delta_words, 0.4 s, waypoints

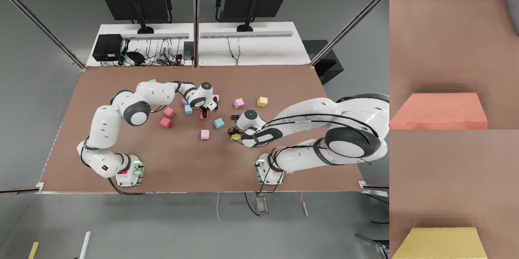R 325 996 335, 2 100 -1, 100 -2 2, 54. L 80 998 522, 2 100 -4, 1 -4 -100, 56. Camera 1031, 0 93 36, 100 0 0

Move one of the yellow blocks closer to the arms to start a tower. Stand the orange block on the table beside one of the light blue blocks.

R left 14 down 2 away 7 tipleft 1 close 39 L right 3 down 6 away 8 tipaway 2 ccw 1 tipleft 1 close 41
